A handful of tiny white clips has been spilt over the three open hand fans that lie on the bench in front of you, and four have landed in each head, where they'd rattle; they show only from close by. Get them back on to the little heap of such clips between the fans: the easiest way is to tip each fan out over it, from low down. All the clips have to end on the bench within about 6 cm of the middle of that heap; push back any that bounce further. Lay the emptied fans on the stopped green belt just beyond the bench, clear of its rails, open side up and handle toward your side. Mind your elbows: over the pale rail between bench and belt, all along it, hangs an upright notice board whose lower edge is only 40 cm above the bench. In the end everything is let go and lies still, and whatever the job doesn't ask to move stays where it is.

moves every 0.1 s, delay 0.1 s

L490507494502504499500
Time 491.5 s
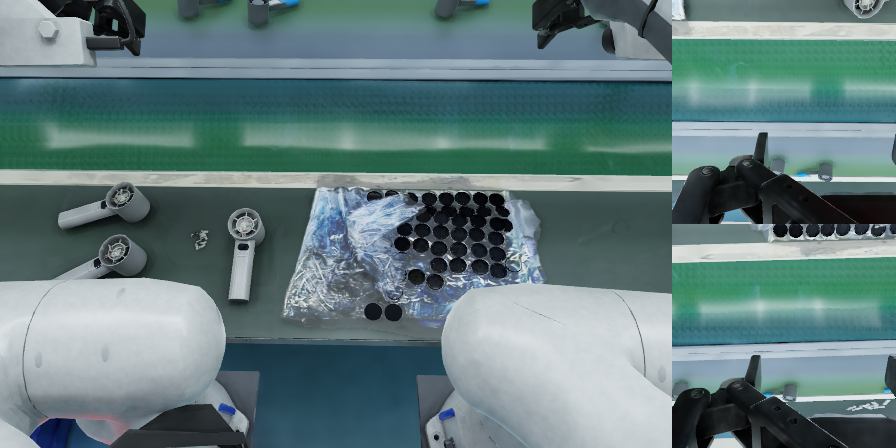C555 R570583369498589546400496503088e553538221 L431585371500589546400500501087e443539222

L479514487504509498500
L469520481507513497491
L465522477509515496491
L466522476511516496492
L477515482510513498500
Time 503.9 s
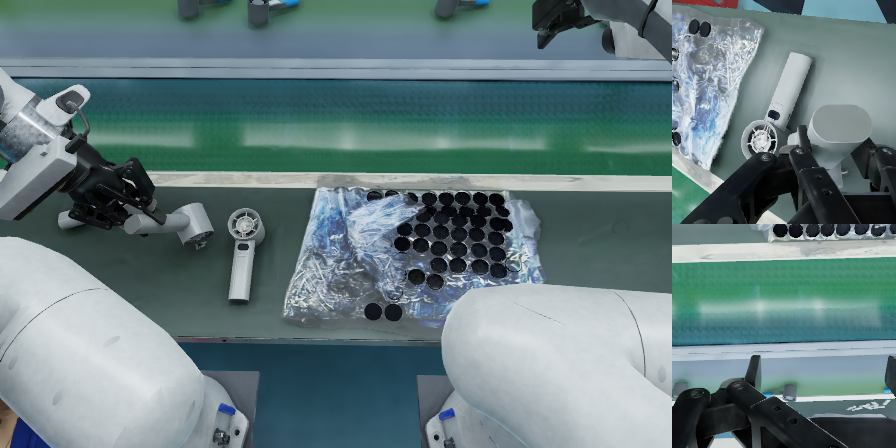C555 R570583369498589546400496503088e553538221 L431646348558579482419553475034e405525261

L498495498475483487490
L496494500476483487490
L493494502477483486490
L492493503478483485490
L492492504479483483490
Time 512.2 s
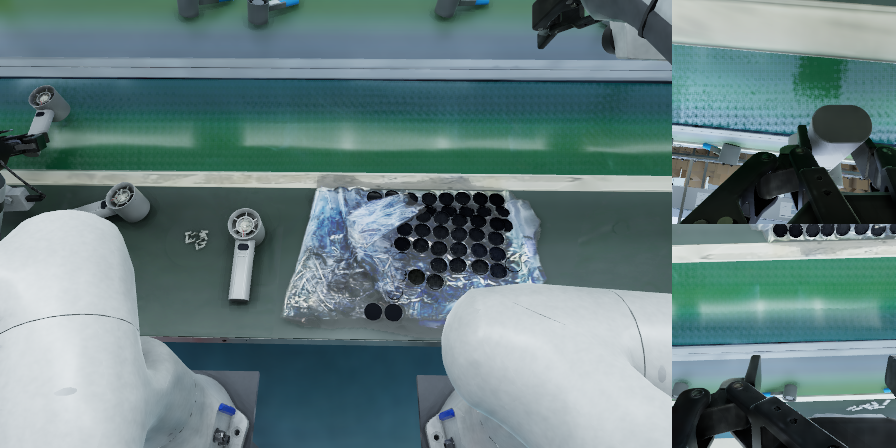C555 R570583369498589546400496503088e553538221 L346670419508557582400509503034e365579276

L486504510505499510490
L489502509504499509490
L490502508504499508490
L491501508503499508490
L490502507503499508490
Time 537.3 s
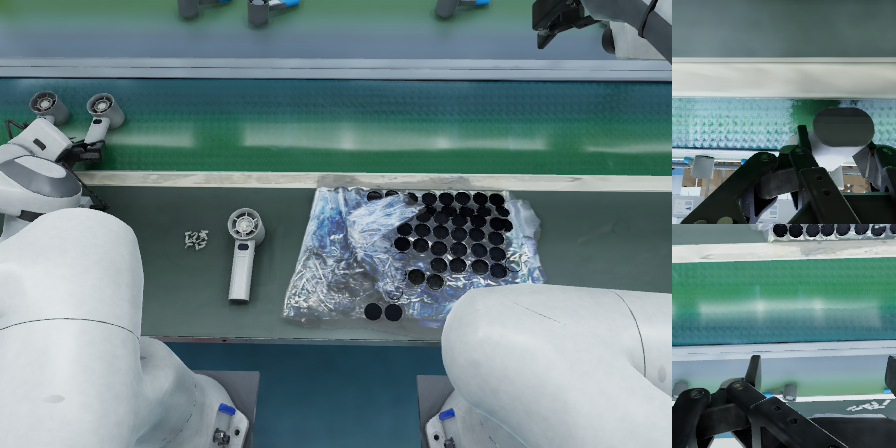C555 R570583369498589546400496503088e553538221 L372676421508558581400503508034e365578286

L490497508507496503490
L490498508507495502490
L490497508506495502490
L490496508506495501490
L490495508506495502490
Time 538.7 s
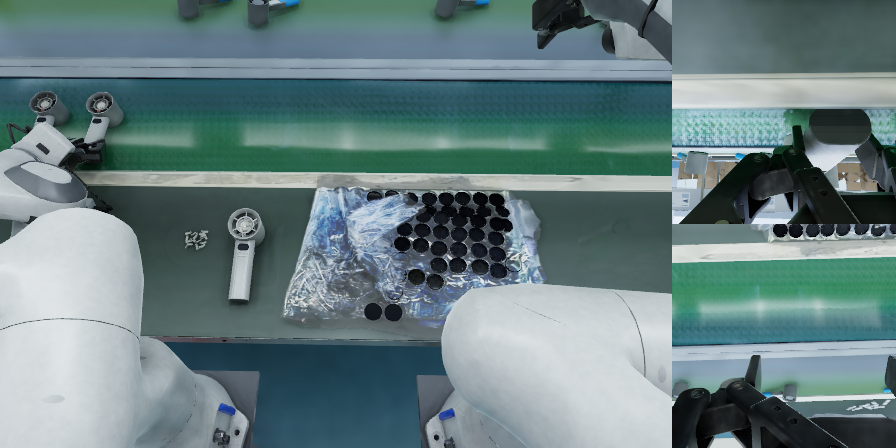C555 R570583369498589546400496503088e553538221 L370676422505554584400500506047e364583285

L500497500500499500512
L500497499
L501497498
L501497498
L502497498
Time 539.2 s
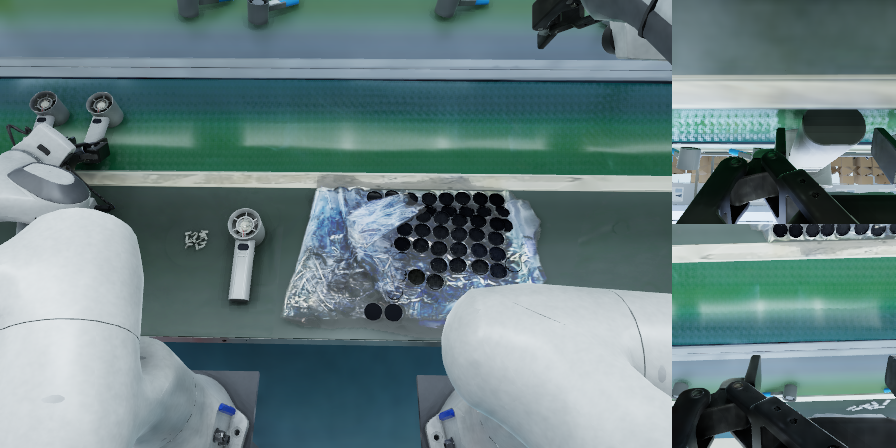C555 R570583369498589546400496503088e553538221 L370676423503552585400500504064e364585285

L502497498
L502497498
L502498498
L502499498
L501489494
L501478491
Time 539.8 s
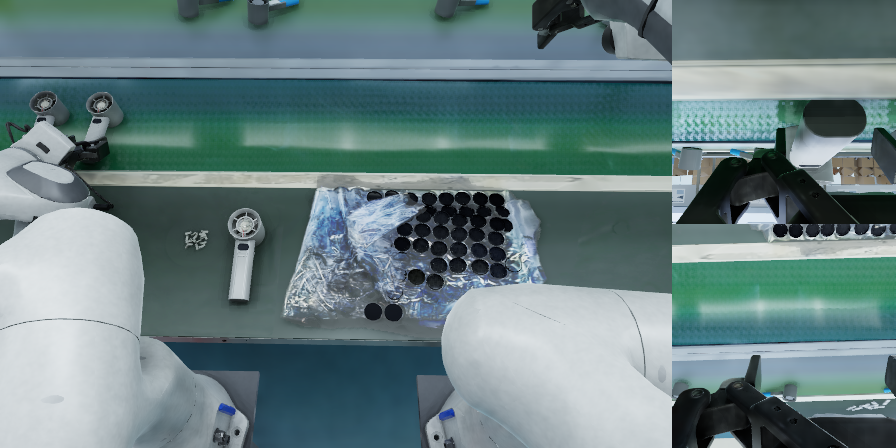C555 R570583369498589546400496503088e553538221 L370675423503553585400499504064e364583285

L501461485500501499500
L502448479500502500500
L515447469501510500505
L529452460501517499505
L538465457502522499508
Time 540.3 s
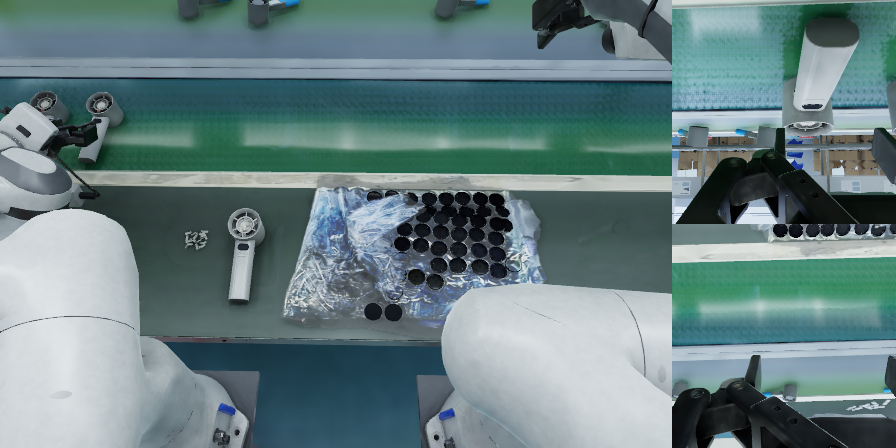C555 R570583369498589546400496503088e553538221 L371662421504551586400499506064e366574281

L540474457504523500500
L533483467505520501500
L534484473507521501505
L538483479509523501500
L531482486510520501500
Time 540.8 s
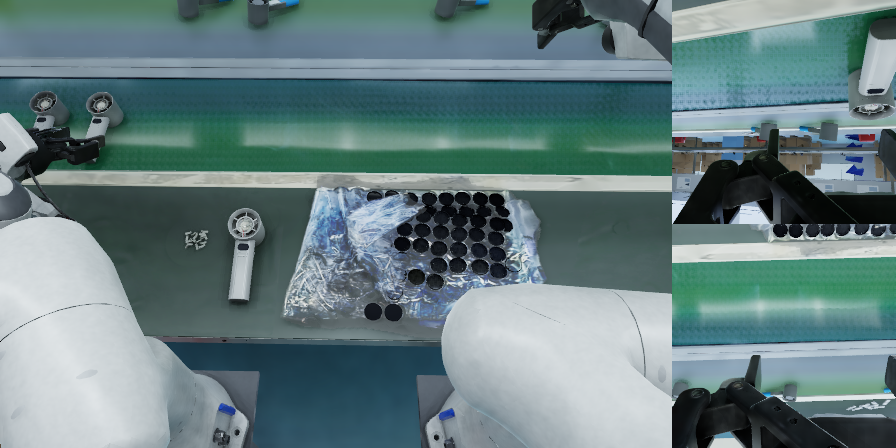C555 R570583369498589546400496503088e553538221 L385654405528553580405501532075e371570257

L531481485511520501500
L533481483512521501500
L528482485512519501500
L529481483512520501507
L532482481513521501507
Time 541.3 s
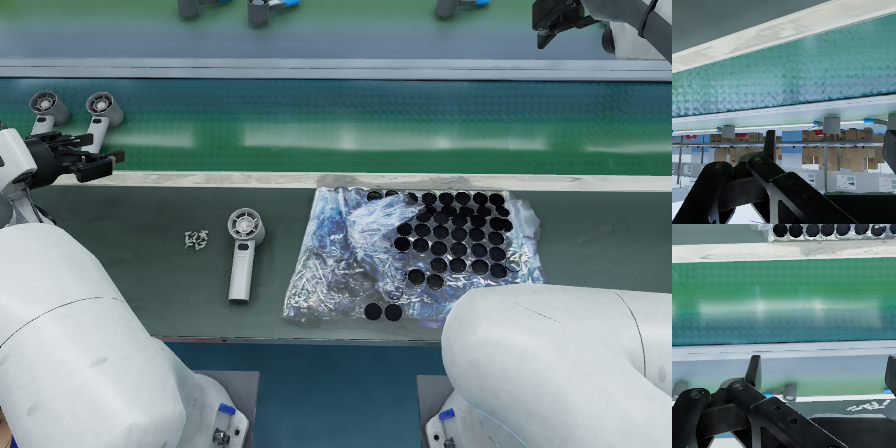C555 R570583369498589546400496503088e553538221 L398653397547549573416500554078e374576245

L529482483512519501505
L530483482513519501500
L532484480513520501500
L530485481513519501500
L531486480513519501500
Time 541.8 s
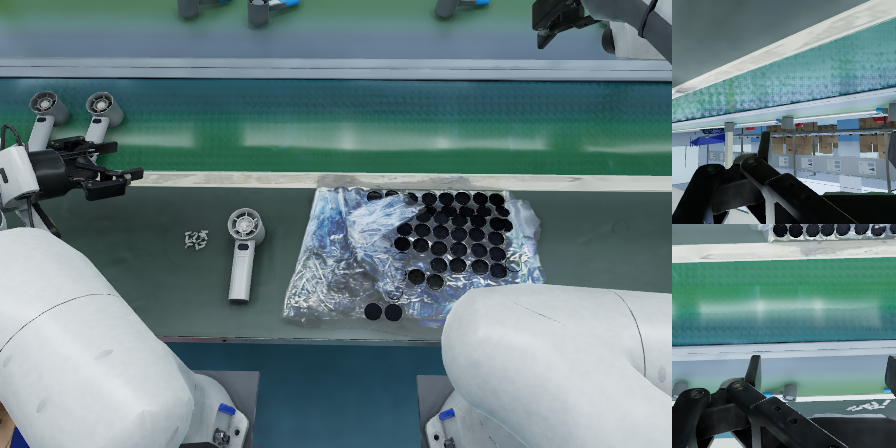C555 R570583369498589546400496503088e553538221 L412652388564545562431498573083e377581239

L533488478513519501500e509519484
L532489478513519501500e507516487
L533492477512519501500
L535494476512519500500
L536495475512519500500
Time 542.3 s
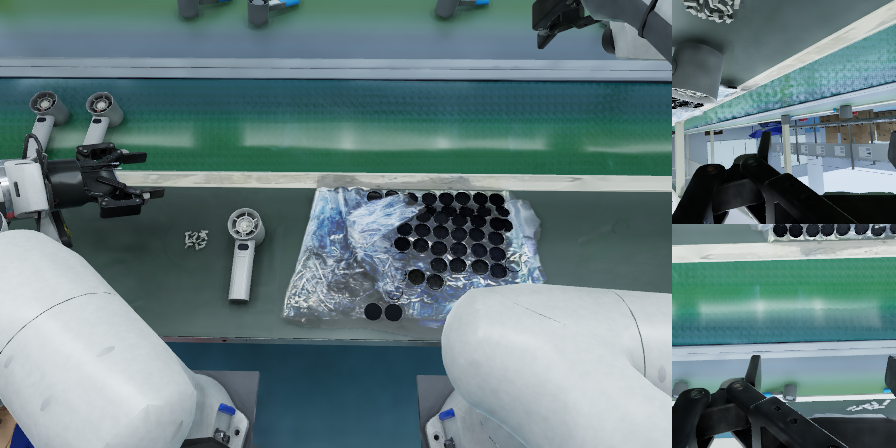C555 R570583369498589546400496503088e553538221 L425652379577542548450493586083e379583236

L537497474512519500500
L537498473513519500500
L534499475512519500500
L524499482511514500500
L520498486511513500500
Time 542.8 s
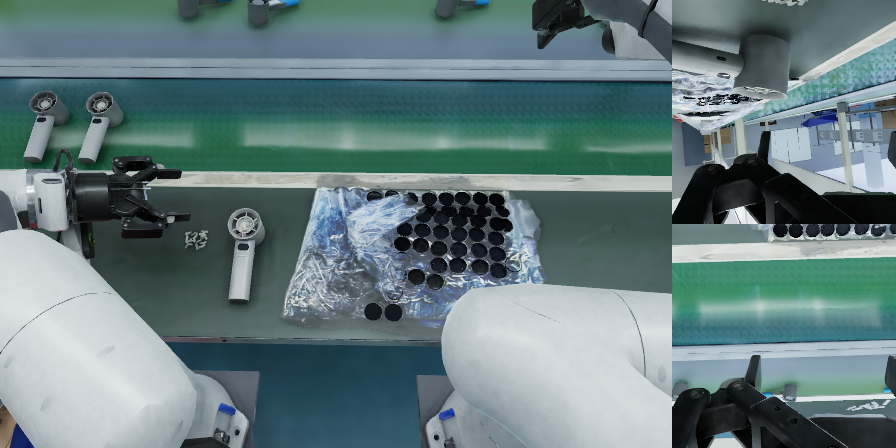C555 R570583369498589546400496503088e553538221 L440653368586539532469489595083e379584236

L518499488510512501500
L517499490510511501500e498508502
L515499492510510500500
L512499492509509500500
L509500493508508501500
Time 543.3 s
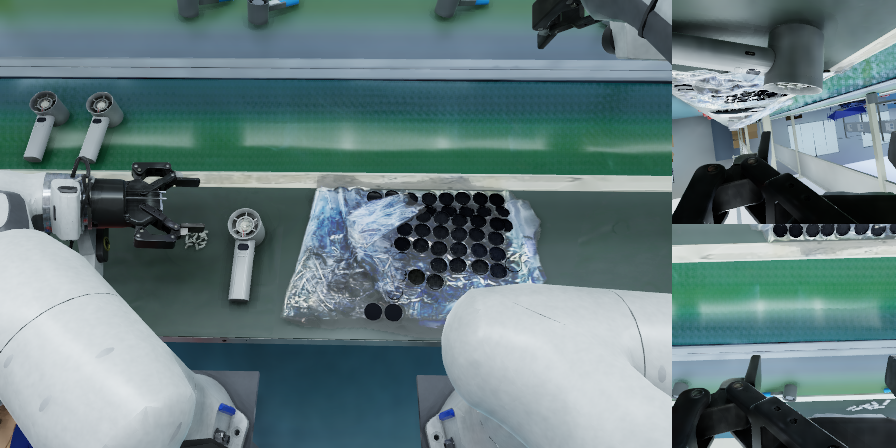C555 R570583369498589546400496503088e553538221 L447653364589538525479486597083e378584237

L507500493508508501500
L507500494508508501500
L507500494508507501500
L507500494508507501500
L504500495508506501500
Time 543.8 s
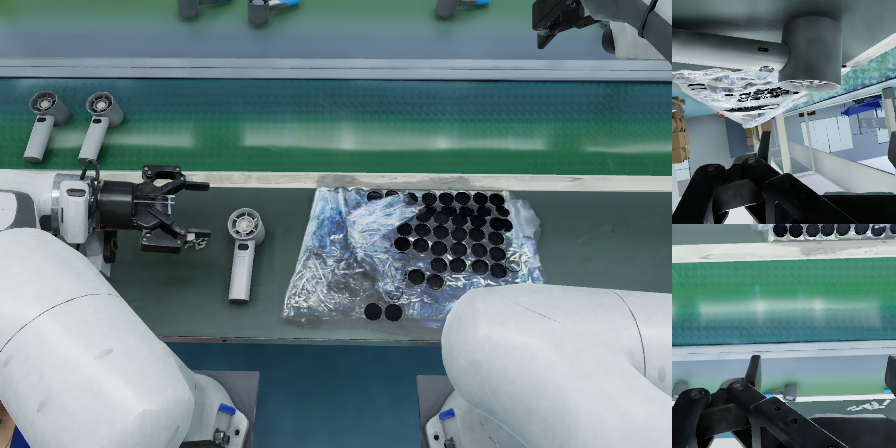C555 R570583369498589546400496503088e553538221 L451654361591537520485484598083e378584238

L501500497507505501500
L499500498507504501500
L499499499507504501500
L499499499507504501500
L499499499507504500500
L498498500506503500500
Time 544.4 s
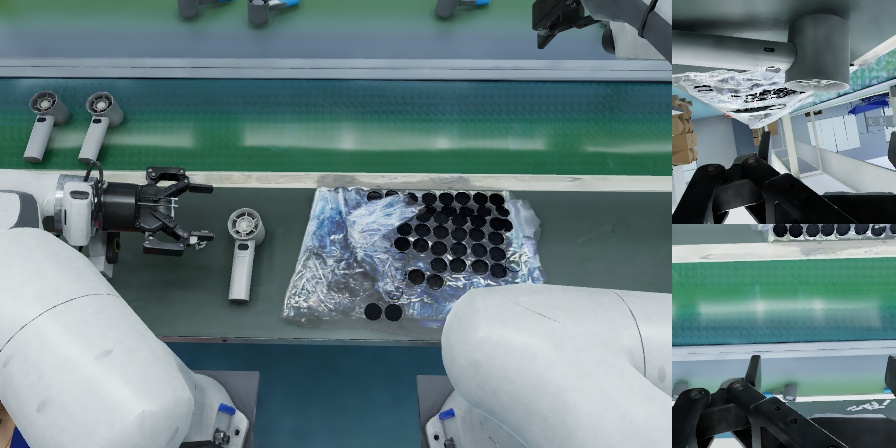C555 R570583369498589546400496503088e553538221 L452654360591537519487483598083e377584238

L498498502504502500500
L497498503
L497498504
L498497504
L499497503
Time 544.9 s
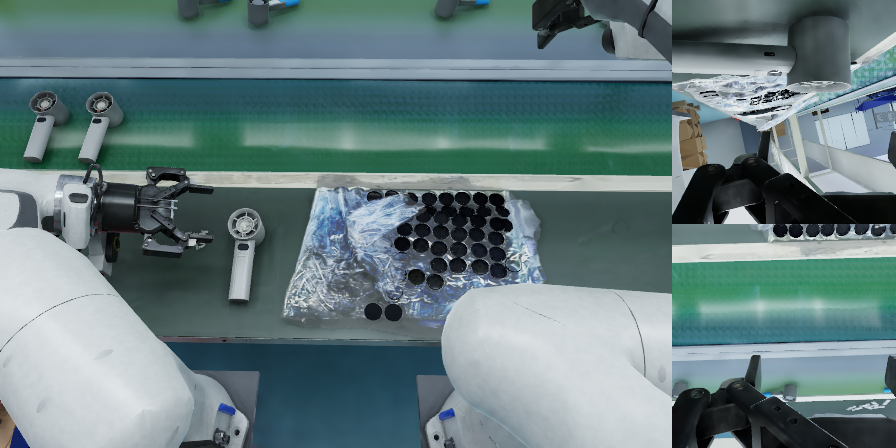C555 R570583369498589546400496503088e553538221 L452654360591538517490478597083e377585238

L500498502
hold
hold
hold
hold
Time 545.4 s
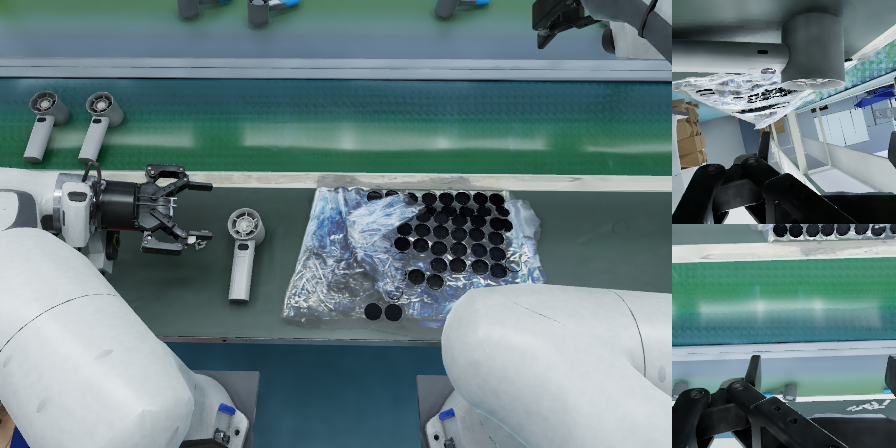C555 R570583369498589546400496503088e553538221 L452654361591536518490477597083e377586238

L506504500
L512509502
L520515504499499500500
L526518506
L526515508
L524513509
L520512509500497500500
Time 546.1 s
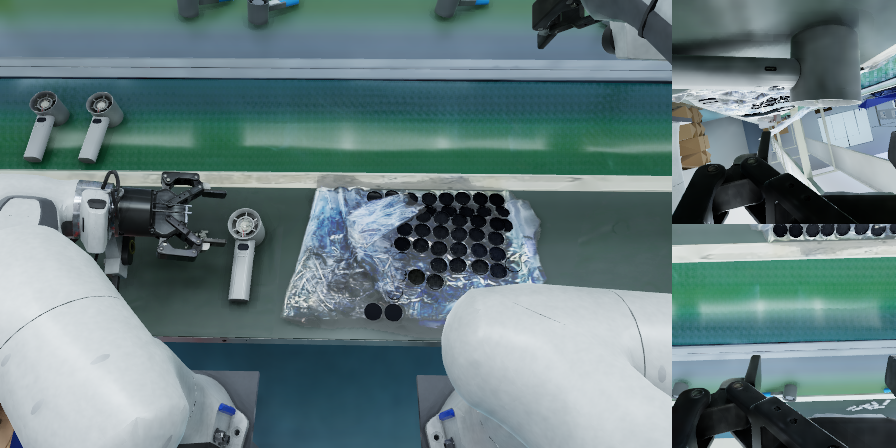C555 R570583369498589546400496503088e553538221 L457659360592537516492478597083e375588242

L516511508500496500500
L513510507499496500500
L511509506499496500500
L509508506499497500500
L508509506499497500500
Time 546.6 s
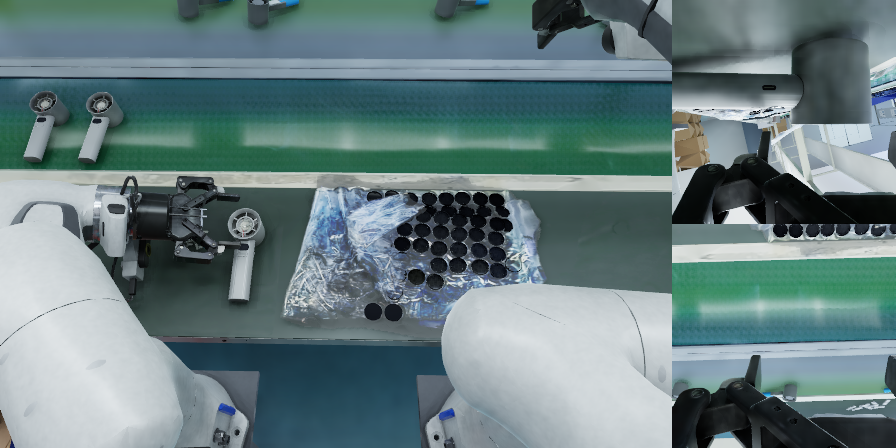C555 R570583369498589546400496503088e553538221 L461663361592536517491477597083e373591245

L508509506499497500500
L506509506499497501500
L504507507500497501500
L503505507500497501500
L502504507500497501500
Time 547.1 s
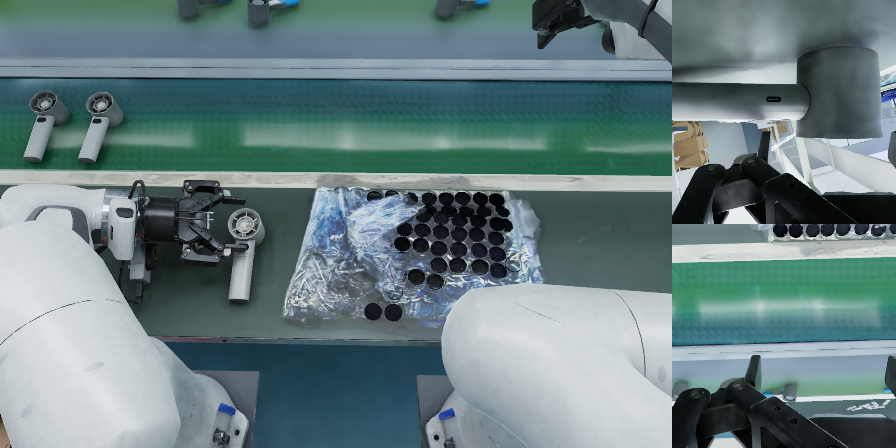C555 R570583369498589546400496503088e553538221 L463665361592536517491477597083e372592247

L501503506499497500500
L501503506
L501503506e496496508
L501503505e497496507
L502502503
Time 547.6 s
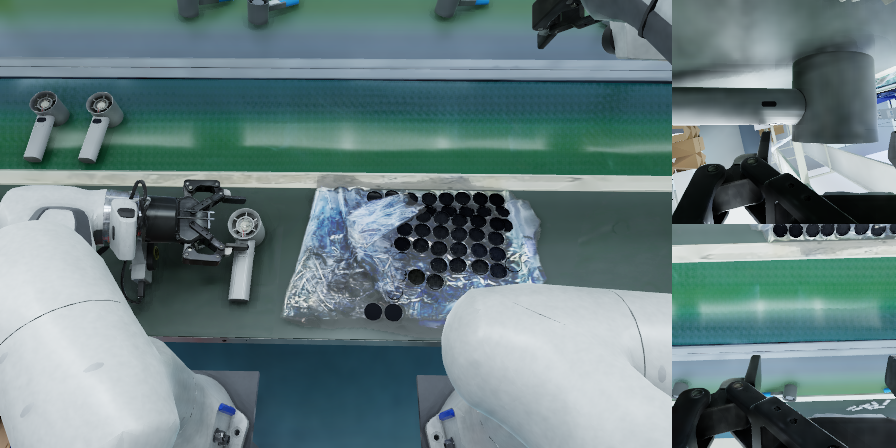C555 R570583369498589546400496503088e553538221 L463665362591536518490477597083e372592247

hold
hold
L498500499
L498500498
L498500498
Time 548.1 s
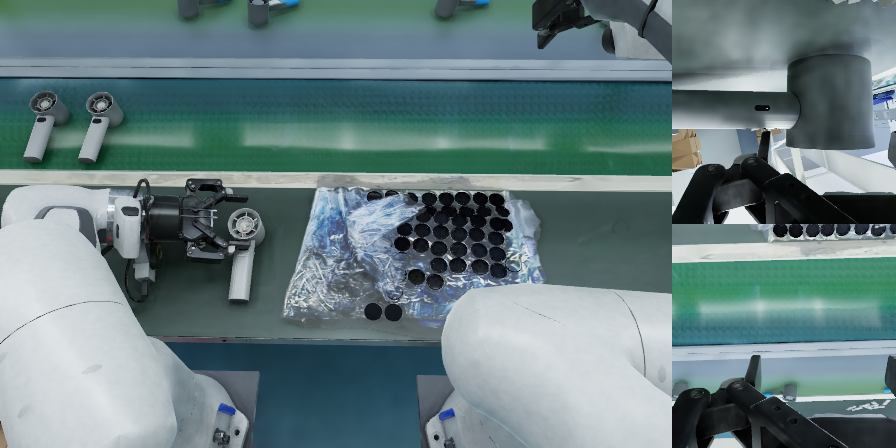C555 R570583369498589546400496503088e553538221 L464666364591536519488478597083e371592249

L499500498
L499500498
L500499498
hold
L501498499
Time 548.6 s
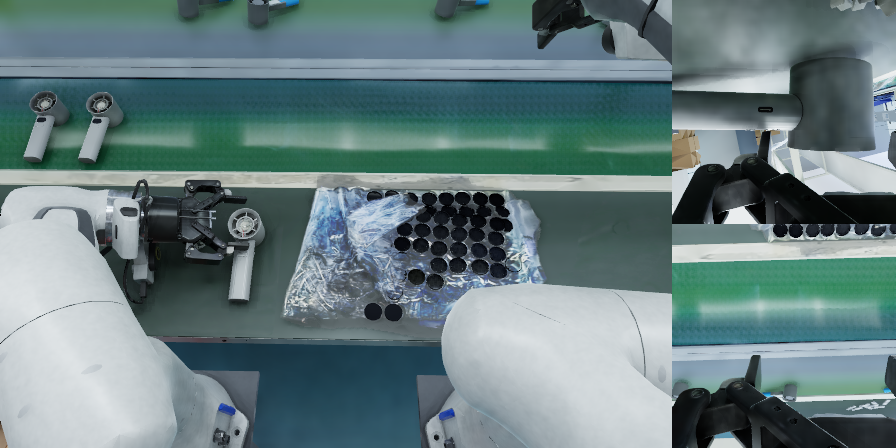C555 R570583369498589546400496503088e553538221 L463666363591536519488479597083e371591249

L501498499
L501498499
L501498499
L501498499
hold
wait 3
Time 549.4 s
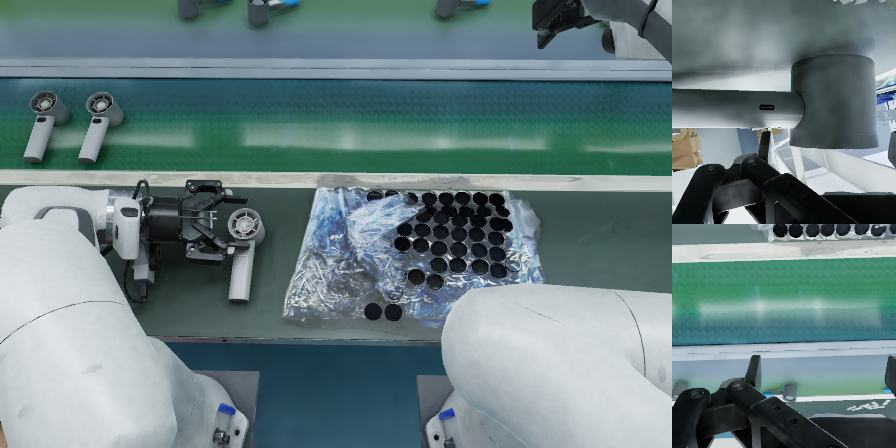C555 R570583369498589546400496503088e553538221 L464666363591536519489478597083e371591249

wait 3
L499499500500500500460
L499499500500500500460
L499500500500500500460
L500500500500500500460
L500500500500500500460
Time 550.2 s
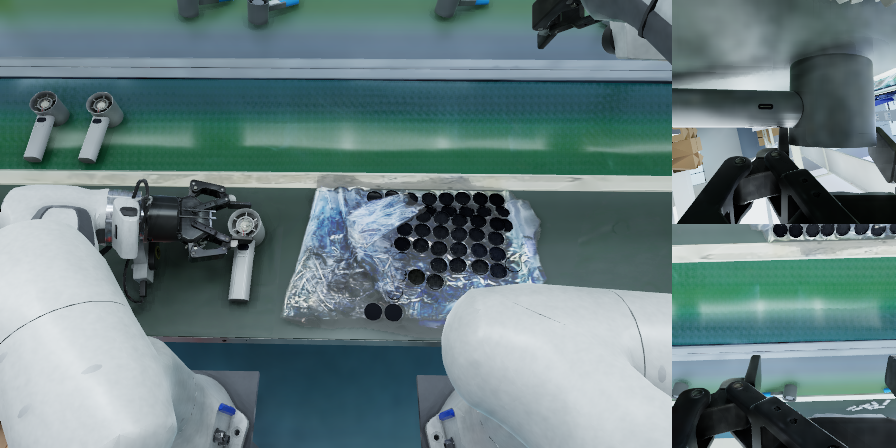C555 R570583369498589546400496503088e553538221 L464665363591536519489478597059e371590249

L500500500500500500460
L500500500500500500460
L500500500500500500460
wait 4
L499489500498499502490
L499478500495498504490
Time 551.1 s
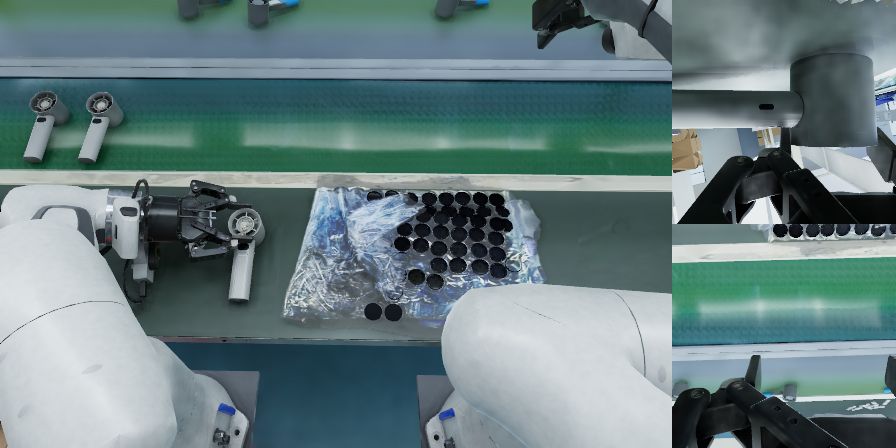C555 R570583369498589546400496503088e553538221 L464665363591536519489478597058e371590249

L493473500488496508490
L487473498481494510490
L482482496476493512490
L478489495474492513490
L476495494473492513490
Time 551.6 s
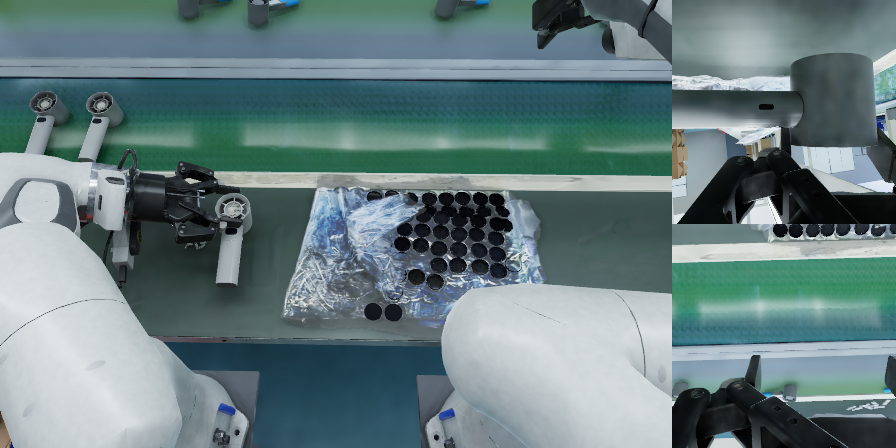C555 R570583369498589546400496503088e553538221 L460657365587545519485488598058e372580248

L475498494472492512490e509453513
L476500493472492511490e508458516
L475500495472492510490
L476501497472491509490
L476502499472491509490
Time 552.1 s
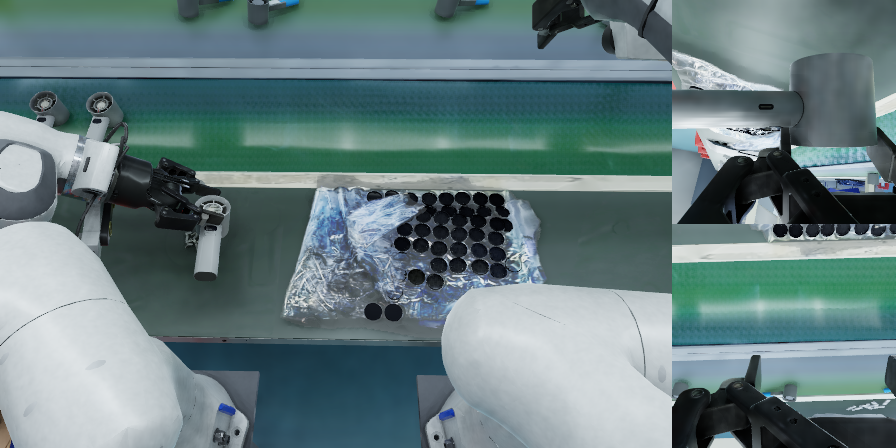C555 R570583369498589546400496503088e553538221 L451655363578562510473518595058e376562253

L479504500471491508490
L482505501471491508490
L485507501471490507490
L487507502471490507490
L489508501471490506490
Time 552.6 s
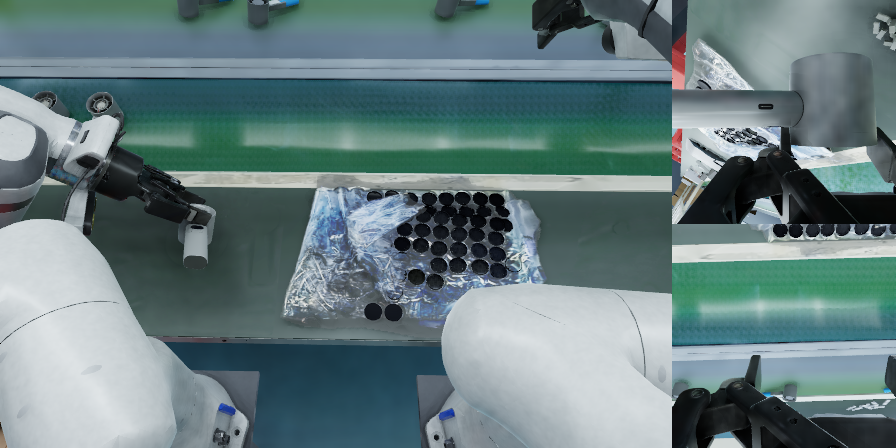C555 R570583369498589546400496503088e553538221 L446656362572569500461541582058e378552260

L490508501472490505490e500485540
L491510500472489504490e499489540
L493511500472489503490
L494511500472488502490
L494510501471488502490
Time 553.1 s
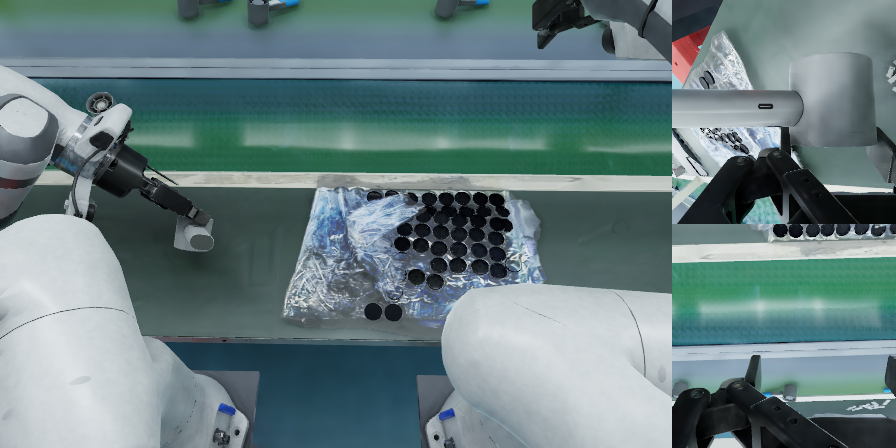C555 R570583369498589546400496503088e553538221 L444660360570570485448564557058e379545273

L494509502471488502490
L494508503471489502490
L495506505472489501490
L495505506472489501490
L495503507472489501490
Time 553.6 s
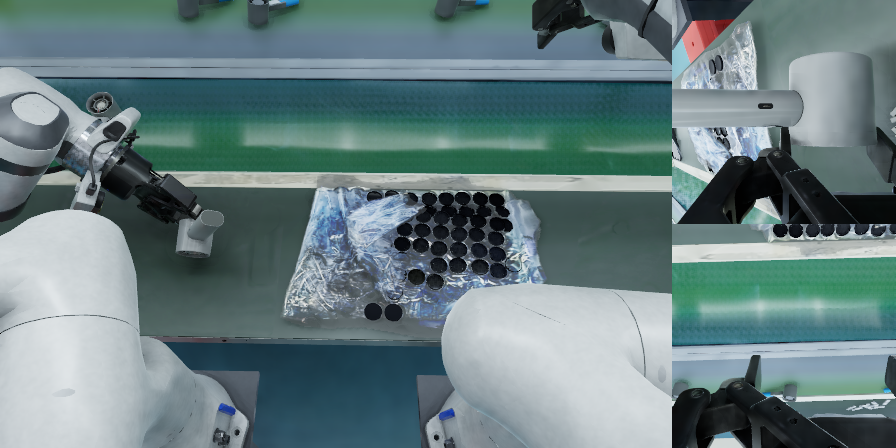C555 R570583369498589546400496503088e553538221 L444663359572564474441576525058e379544285

L495502507471489501490
L495501508471489500490
L496500508471490500490
L496500509471490499490
L497500510471491499490e491524530
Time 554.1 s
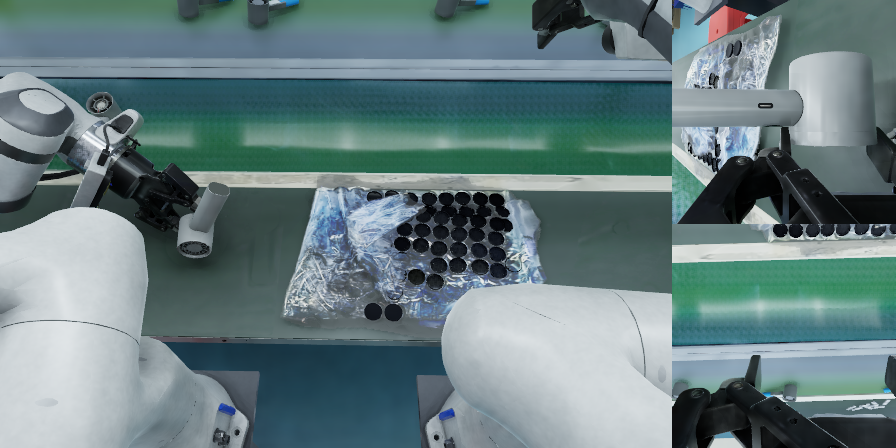C555 R570583369498589546400496503088e553538221 L443664360576555465439578491058e379547295

L497500511471491498490
L498500511471491497490
L499501511470491496490
L499502511470492495490
L499503511470493495490
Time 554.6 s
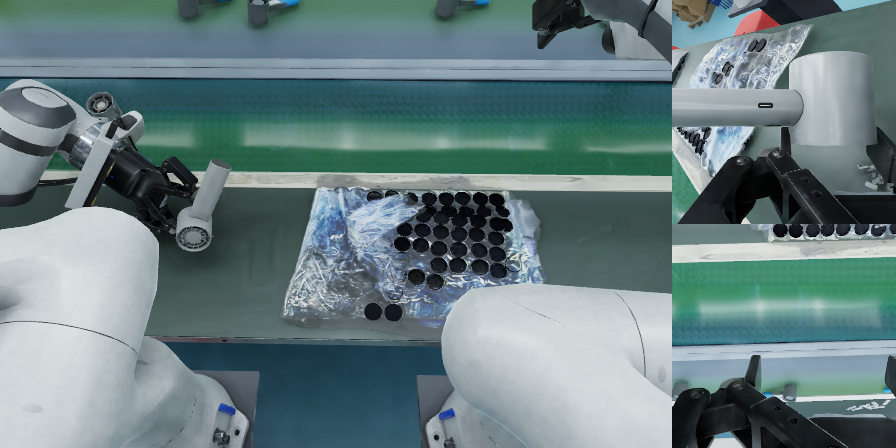C555 R570583369498589546400496503088e553538221 L442664361580543458441570459058e378552304

L498503511469494495490
L498504510469495495490
L497504510469496495490
L497504510469496495490
L496504510469496494490e492547523
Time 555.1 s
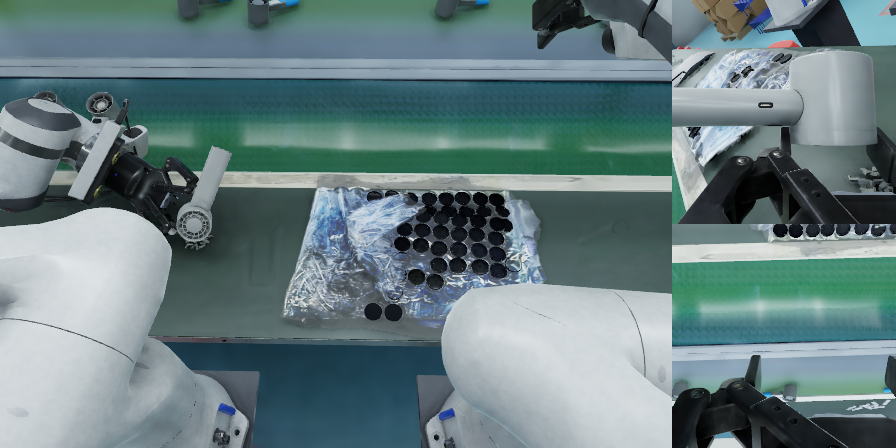C555 R570583369498589546400496503088e553538221 L442665363585527454447555435058e376560311

L497504509477498495490e493539517
L497504508485499496490
L498503506491500497490
L498501504494501498490
L497500503495501498490
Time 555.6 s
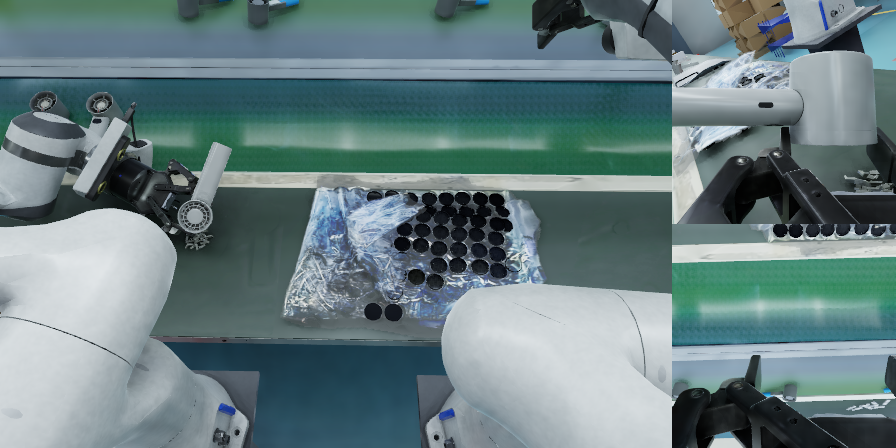C555 R570583369498589546400496503088e553538221 L442666365588513454452541422058e374569316

L497500502495501499490
L498501502496501499490
L500502502
hold
hold
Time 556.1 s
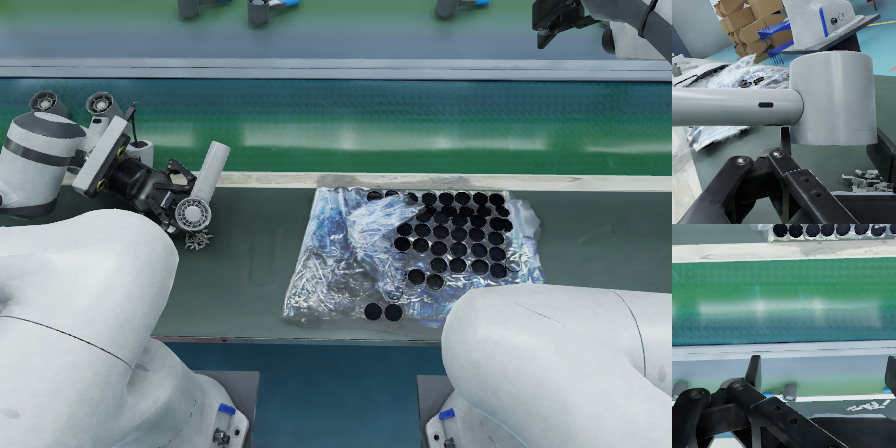C555 R570583369498589546400496503088e553538221 L441666365587511452452538421058e374571317

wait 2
L499499499
L499499499
L499499499
L501498505505500500490
L503497511510501500490
L506496520519501500490
L508497529526502500490
